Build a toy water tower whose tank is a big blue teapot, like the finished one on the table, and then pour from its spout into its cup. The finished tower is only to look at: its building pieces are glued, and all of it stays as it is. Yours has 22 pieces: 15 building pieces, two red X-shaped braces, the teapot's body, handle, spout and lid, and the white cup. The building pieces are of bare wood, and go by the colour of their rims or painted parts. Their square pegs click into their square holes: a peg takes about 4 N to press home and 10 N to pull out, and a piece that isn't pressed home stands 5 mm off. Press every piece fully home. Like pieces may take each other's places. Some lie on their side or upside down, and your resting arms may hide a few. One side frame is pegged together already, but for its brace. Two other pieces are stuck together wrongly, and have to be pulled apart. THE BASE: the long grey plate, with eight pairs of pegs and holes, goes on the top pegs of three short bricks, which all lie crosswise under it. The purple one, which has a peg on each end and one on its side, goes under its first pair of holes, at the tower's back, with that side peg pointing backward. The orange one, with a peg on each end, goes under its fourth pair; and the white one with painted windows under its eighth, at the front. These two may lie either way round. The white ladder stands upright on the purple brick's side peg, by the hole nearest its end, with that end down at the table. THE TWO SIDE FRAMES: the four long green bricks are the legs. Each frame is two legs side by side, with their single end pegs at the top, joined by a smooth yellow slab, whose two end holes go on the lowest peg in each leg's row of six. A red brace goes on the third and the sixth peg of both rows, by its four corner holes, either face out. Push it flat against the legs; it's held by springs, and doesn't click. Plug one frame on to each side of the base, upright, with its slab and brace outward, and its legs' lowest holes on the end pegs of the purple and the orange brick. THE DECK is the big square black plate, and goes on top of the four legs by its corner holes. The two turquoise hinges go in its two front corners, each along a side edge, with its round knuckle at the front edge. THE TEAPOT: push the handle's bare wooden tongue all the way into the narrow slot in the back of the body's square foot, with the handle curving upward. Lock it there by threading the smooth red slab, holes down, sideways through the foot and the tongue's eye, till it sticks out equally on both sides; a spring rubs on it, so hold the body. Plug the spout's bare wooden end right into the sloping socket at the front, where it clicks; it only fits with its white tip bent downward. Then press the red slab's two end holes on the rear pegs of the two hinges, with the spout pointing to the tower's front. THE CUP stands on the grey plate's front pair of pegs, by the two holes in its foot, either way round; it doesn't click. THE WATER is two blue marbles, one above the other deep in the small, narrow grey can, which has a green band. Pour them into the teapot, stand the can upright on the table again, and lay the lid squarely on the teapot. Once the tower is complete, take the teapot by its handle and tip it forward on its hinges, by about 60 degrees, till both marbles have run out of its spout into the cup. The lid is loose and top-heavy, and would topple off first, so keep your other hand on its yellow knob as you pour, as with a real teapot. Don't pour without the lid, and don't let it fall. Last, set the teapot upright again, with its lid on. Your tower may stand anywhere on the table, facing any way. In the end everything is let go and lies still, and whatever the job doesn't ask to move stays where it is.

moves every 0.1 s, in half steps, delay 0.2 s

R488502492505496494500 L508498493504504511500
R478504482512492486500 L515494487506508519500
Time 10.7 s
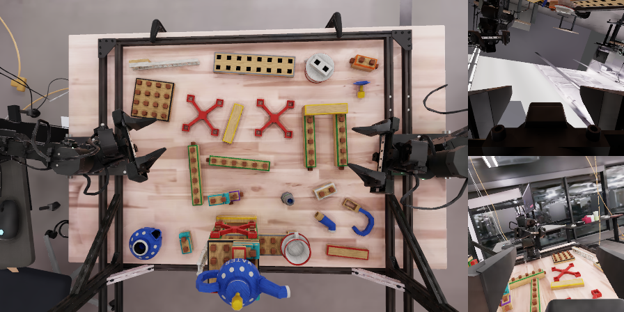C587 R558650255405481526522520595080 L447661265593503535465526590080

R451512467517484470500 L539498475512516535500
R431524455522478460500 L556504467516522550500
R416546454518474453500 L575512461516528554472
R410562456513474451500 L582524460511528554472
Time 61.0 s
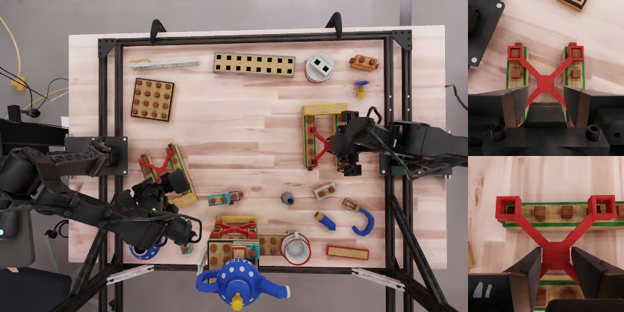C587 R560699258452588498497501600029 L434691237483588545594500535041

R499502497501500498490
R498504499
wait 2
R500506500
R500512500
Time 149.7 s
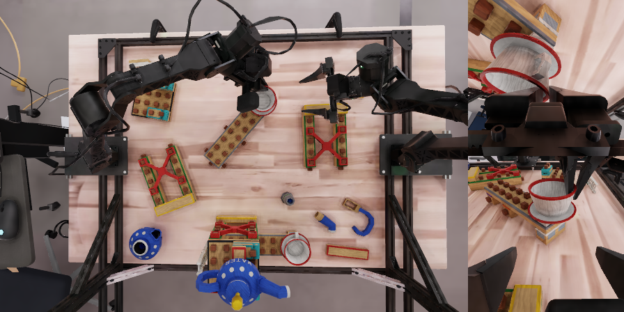C587 R539690293410543494494501600079 L515690299564574480503523597006

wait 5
L500498500500500500514
L500500500500500500514
L498498499500500500511
L496496500
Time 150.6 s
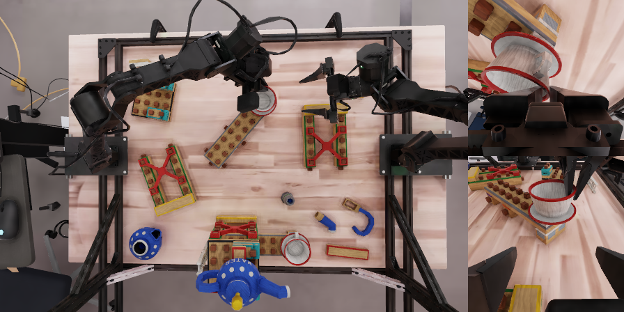C587 R539690293410543494494501600079 L515690299564574480503523597012

L481480506
L471462510
L470456507
L474458507
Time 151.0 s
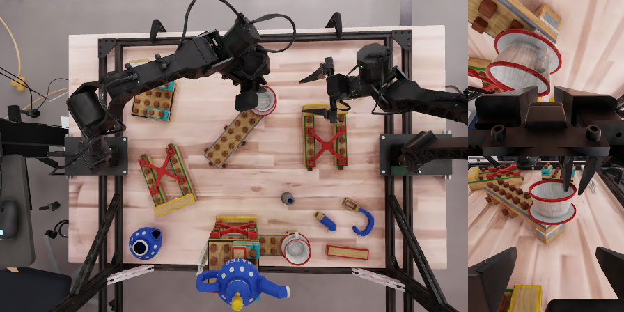C587 R539690293410543494494501600079 L513686299564574480503524597018

L485478504
L496494500
L500500500
hold
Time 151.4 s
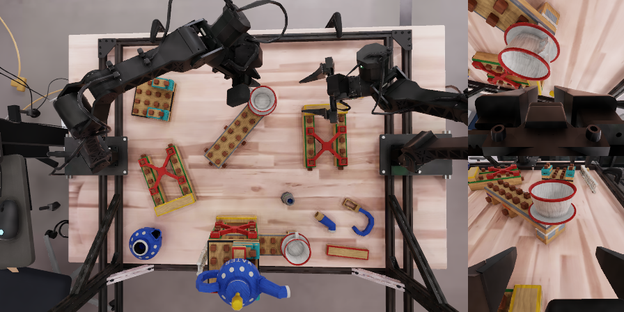C587 R539690293410543494494501600079 L509679301564574480503523597018

hold
hold
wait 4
R484486514 L480506517505498504511
R468470529 L460510536508496506512
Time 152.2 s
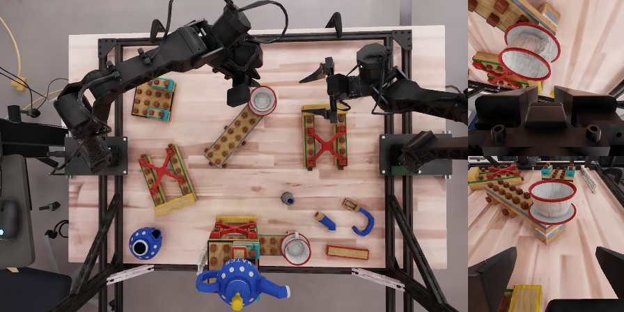C587 R539690293410543494494501600079 L509679301564574480503524597018

R436450553 L417520564514494513507
R413442569 L386528582518492518500
R390456579502502501500 L368528582519494520500
R379480583 L362530573516494521500
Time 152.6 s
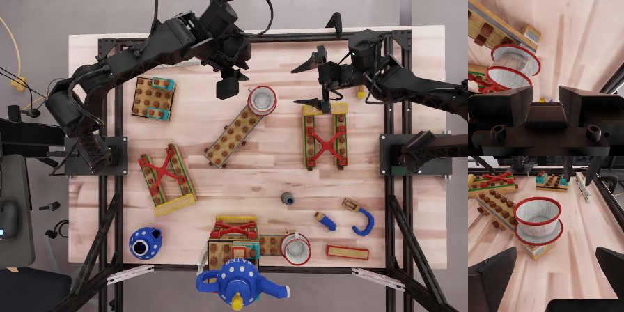C587 R530684301410543494494501600079 L497682310560579487499517598029

R368504578 L358530557514496522500
R369516572 L357530546513496524500
R368530560500502500500 L355528531508498524500
R369540554 L355526522506500525500
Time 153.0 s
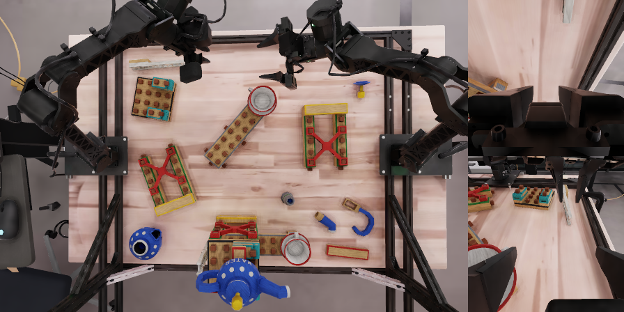C587 R505681317410543495494500600079 L469688323548588498493506600029

R379550538499502502500 L359524506504500524500
R390554528 L360522498502500523500
R423544516 L389520490500500518500
R455526509 L421514488498502513500
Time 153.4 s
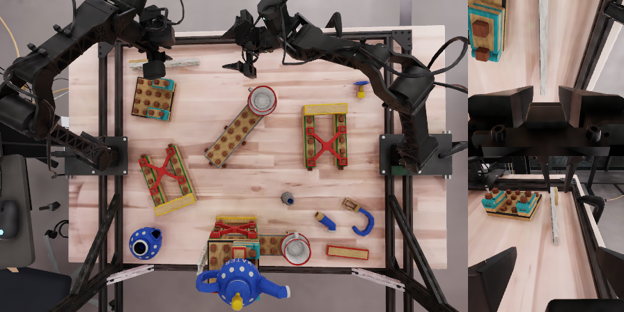C587 R480690326410543496495500600079 L440693327533594501493501600029

R483512503 L461506492498502508500
R495504502 L486502497
hold
hold
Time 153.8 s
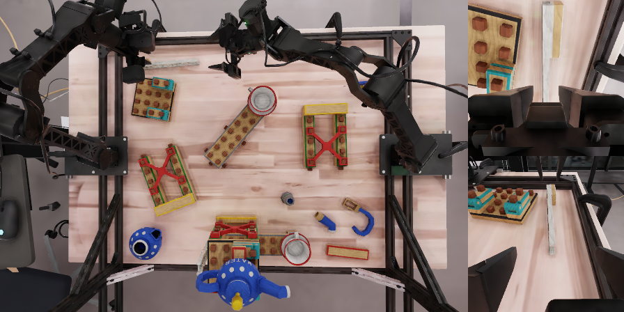C587 R472695328410543496496501600079 L427695325525597500494502600029

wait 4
L502516501
L504536500
L507552499
L507558499
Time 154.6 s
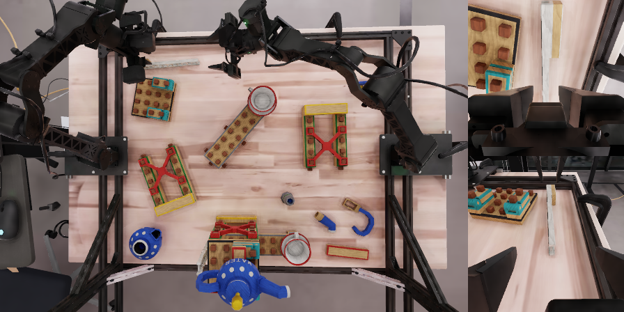C587 R471695328410543496496501600079 L427697325525597501494501600029

L505544498
L503530499
L503512499500500500471
L501504498500500500471
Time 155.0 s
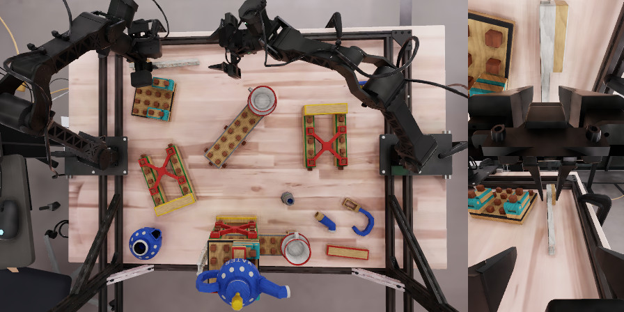C587 R471695328410543496496501600079 L428706325525597501494501600029

L499502497500500500483
L499502497500500500491
L499502497500500500491
L501500498500500500491
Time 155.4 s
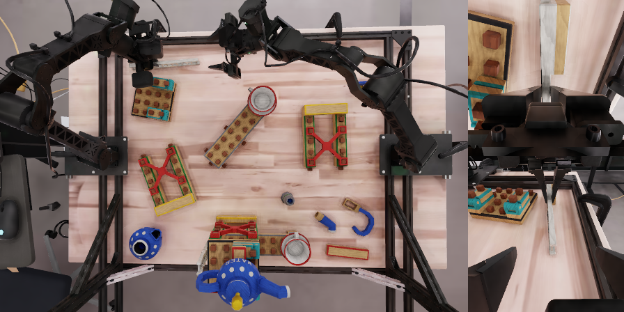C587 R472695328410543496496501600079 L428707325526597501494501600010

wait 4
R510480489487512498500 L505486498503504499491
R520456483478522496500 L513472497505506498491
R546430460456538490473 L543448485521524493491
R567412446444550488473 L573428478537540487491
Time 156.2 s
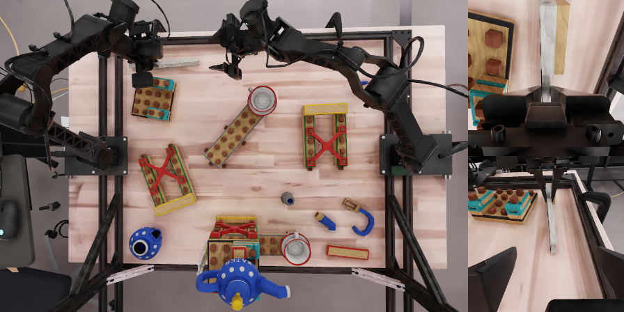C587 R473693326410544498501506600079 L429706325526597501494500600010

R590414435436558491482 L601422463550554480491
R602424434436560493500 L611422456556558476491
R613446433440560495500 L621432468553554475491
R617456435445560498500 L629442483545548477491
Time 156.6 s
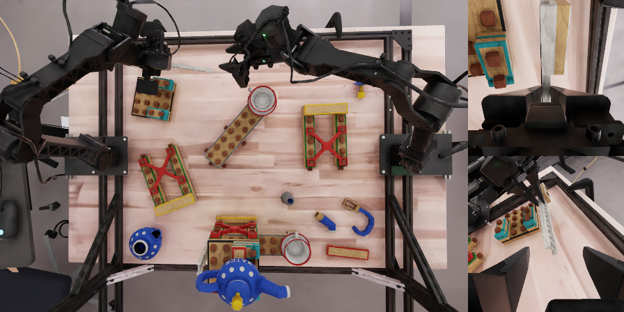C587 R487676315415552511536540584053 L444692319538591517521473594010

R591474451461546498500 L638448492540542477491
R564486469473532500500 L642448492536540477491
R531496486488514501500 L643450481534538477491
R509498495497506501500 L638448472532536476491
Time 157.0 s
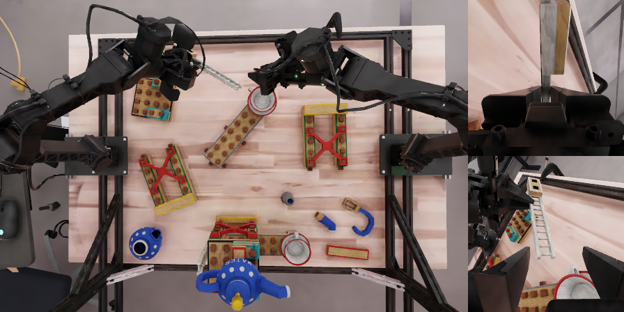C587 R507668304423559523562562549052 L471681315560576526542442570010

L604462471525528481491
L570470476518518486491
L533486487508508493491
L513494497
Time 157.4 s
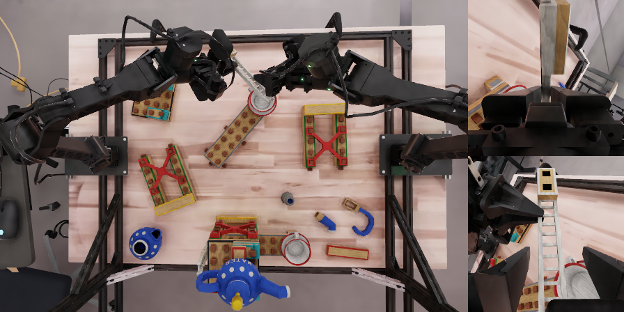C587 R509668303424560524564563544052 L495673310575561524546425547010

L500498504
hold
hold
hold
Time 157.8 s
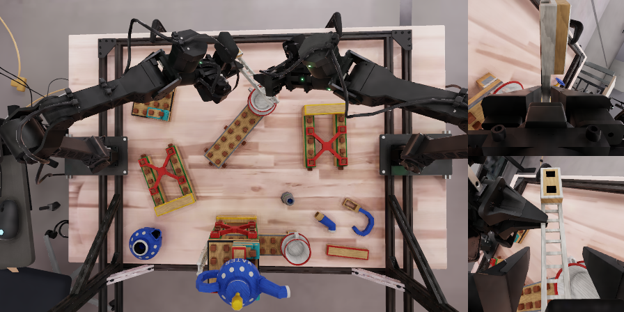C587 R509668303424560524564563544052 L497673309577559524546423544010

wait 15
R489510504
R478516509
R466524510
R463526513500498500500
R468522511
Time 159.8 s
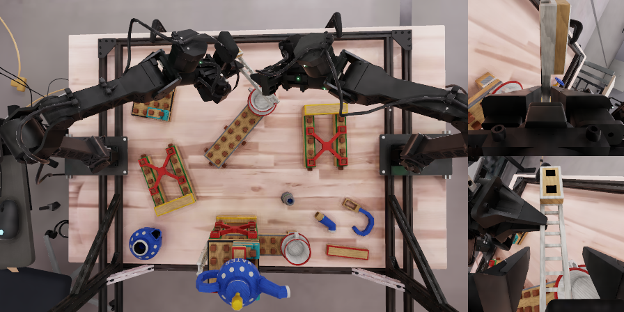C587 R506670304424560524563563545052 L497672309577559524546423544010

R477516506
R487508503500498500465
R496504503500500500465
R499500502500500500477
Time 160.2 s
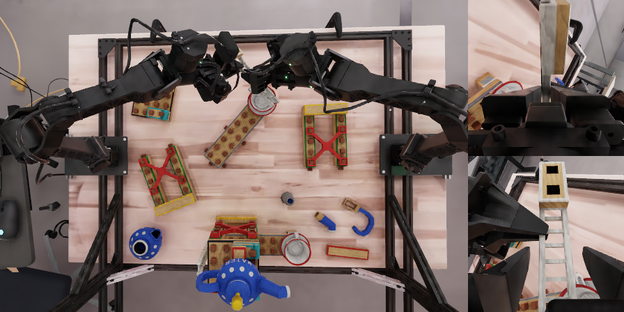C587 R501674306424560524563563545047 L497672309577559524546423544010

R499498502500500500487
R499500502500500500487
R500500500500500500487
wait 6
L498500499499500502514
L500500500500500500514
L498498499500500500512
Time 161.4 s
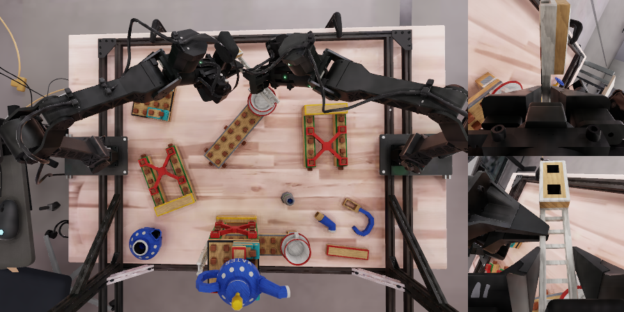C587 R501674306423560524563563545031 L497672309577559524546423544010

L495496497
L477482493
L460472487
L455468487
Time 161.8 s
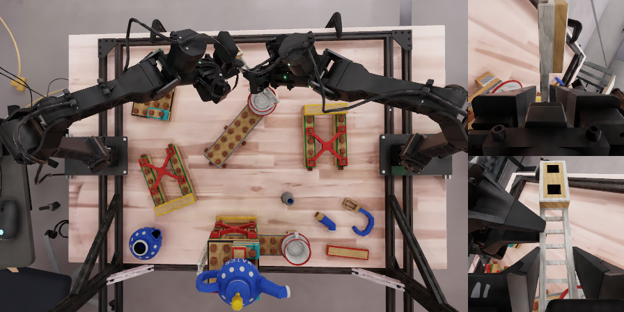C587 R501674306424560524563563545031 L496671309577559524546423544022

L460474487
L478484491
L493496496
hold
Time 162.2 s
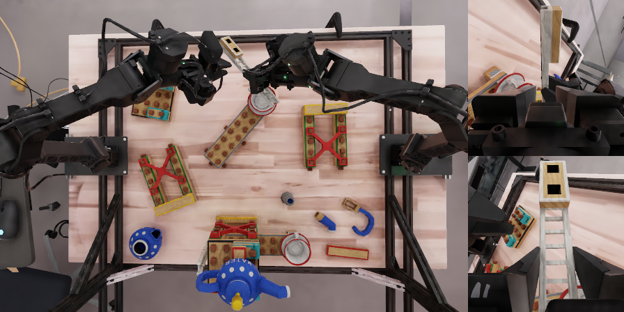C587 R501674306424560524563563545031 L489665307577559524545423544022

hold
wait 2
R513490482495506502490 L508478497496498503529
R527480462488510505490 L516454495492498503529
R550468431478520514490 L520408481487494503518
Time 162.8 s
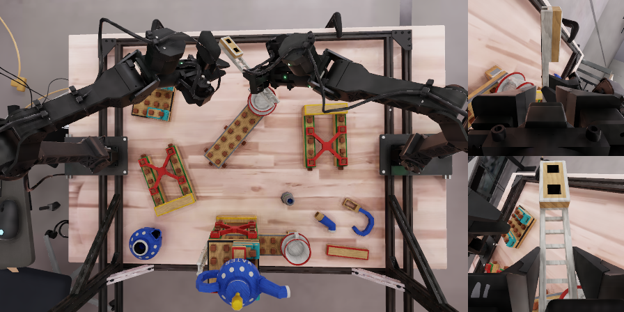C587 R501674305423560523563563545031 L489665306577559524546423544028

R565462409469526518490 L523380471485492504500
R540472400454536526490 L522398446477488506500
R510476402445542535490 L519434429471482508500
R487480400432544543490 L526500401465476512500
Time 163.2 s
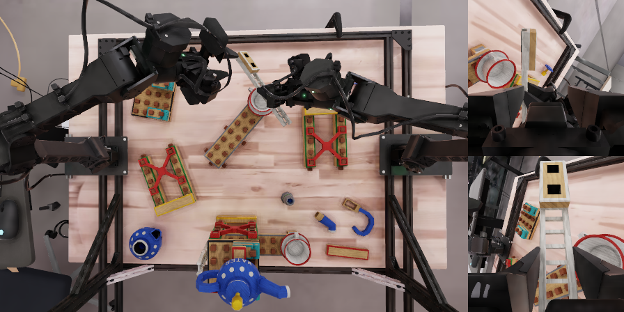C587 R510668291422557525562575523031 L493646302574563522545428553051

R478478400426544546490 L531546386463470515500
R480476396418542549490 L528574375465464516500
R489476396415542550490 L520576374470462516500
R500476395410536552490 L510570371476462513500
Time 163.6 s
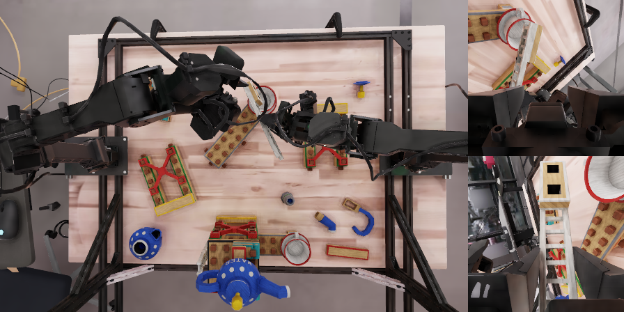C587 R508664270415546527537587468031 L499647282564574518540447575051

R507472394406532552490 L500568373481462511500
R512478417420524541490 L493552396489468508500
R514482436435518533490 L490538420494476504500
R509488469466510519490 L493520459497488501500
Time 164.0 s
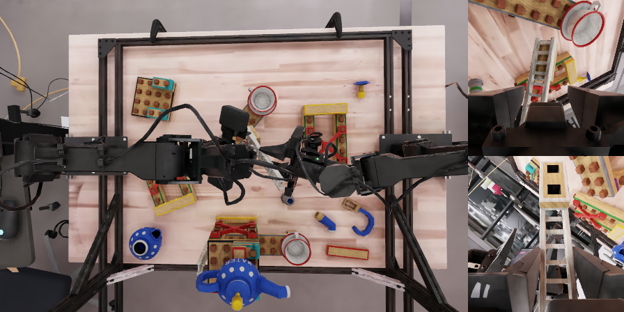C587 R508659249409531525496556417031 L500661256552583522522463590051

R503494488488504507490 L497508483
hold
hold
hold
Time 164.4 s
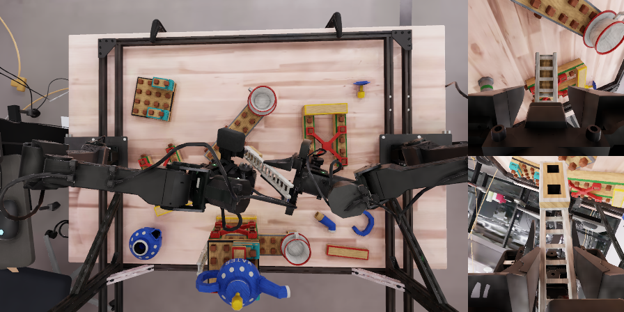C587 R509657243407526526485536408031 L499665248549584525515464592051

hold
L507514504
L514526507
L522536509
L526538511
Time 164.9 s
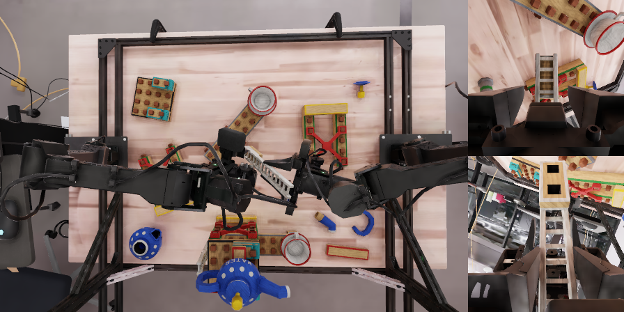C587 R509657243407526526485536408031 L499667249549584525515464592051

L521534508498502499500
L517524506
L509512504501502498465
L502504501500500500465
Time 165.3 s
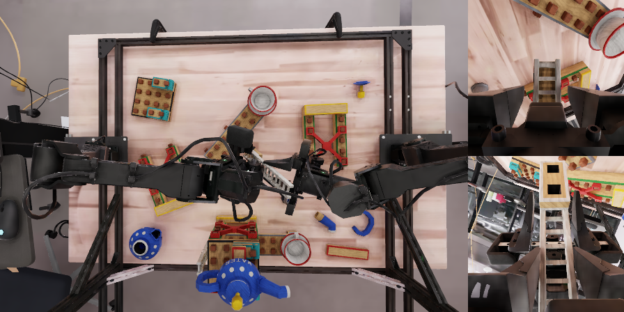C587 R509657243407526526485536408031 L504674251549584524515465592051

L499500497500500500477
L500498500500500500486
L500500500500500500486
L501500498500500500486
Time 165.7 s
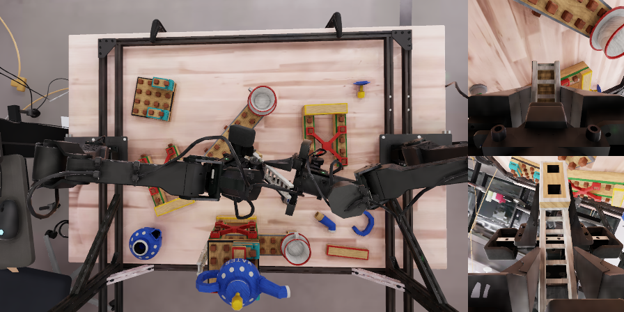C587 R509657243407526525485535408031 L504675251549584524515464592031

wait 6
R500500500500500500514
R499500502500500500514
R499500502500500500511
hold
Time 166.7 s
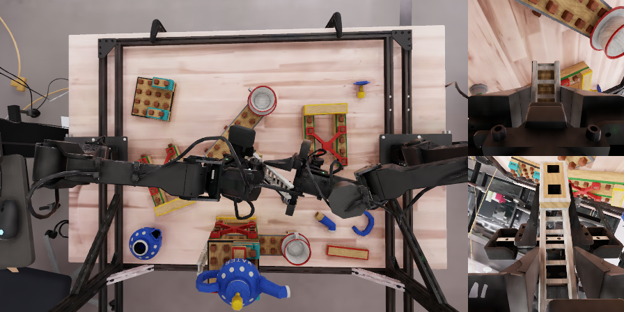C587 R509657243407526525485535408037 L504675251549584524515464592031

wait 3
R504500497
R505498498
R529494492
R549488486
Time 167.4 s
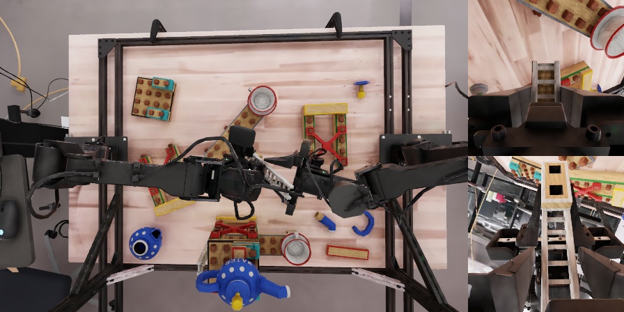C587 R509657243407526525485535408043 L504675251549584524515464592031

R556486485
R553488488
R532494494
R513496497
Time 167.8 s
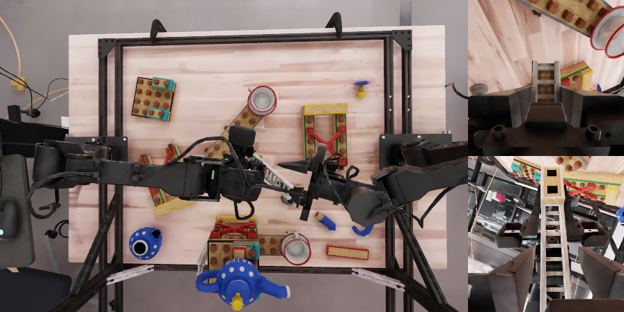C587 R518654240407526525485536408043 L504675251549584524515464592031

hold
hold
hold
hold
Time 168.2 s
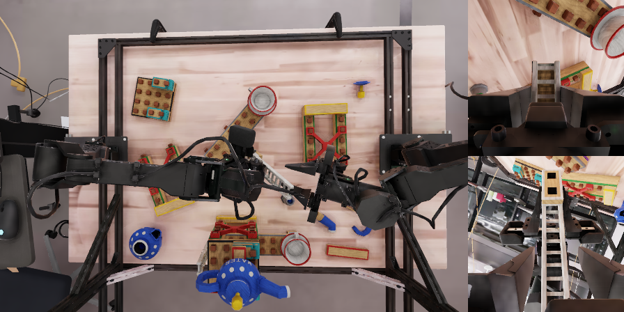C587 R521653239407526525485536408043 L504675251549584524515464592031

R489504499515494492537 L477508489497490501490
R478508496533486483537 L453514473496480500490
R457518492562468468525 L410524456495460497490
R443526490583456458507 L379530447495448496490
R437534491591446456500 L362528454500444487490
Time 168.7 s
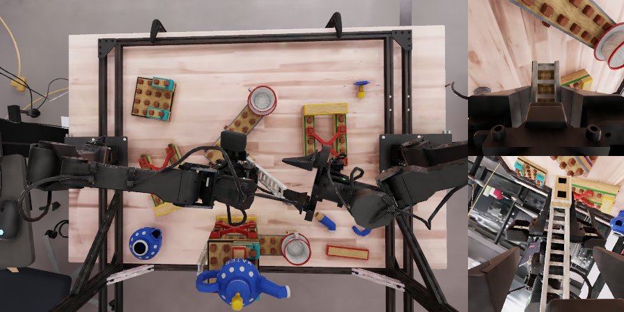C587 R518654239407530523495550414076 L498677247547584528506466594031

R438536494591442456500 L360524471504444478490
R442540500586436460500 L371518490505450467490
R445540502583432463500 L384514501505454458490
R449546508578428467500 L433530500499460453490
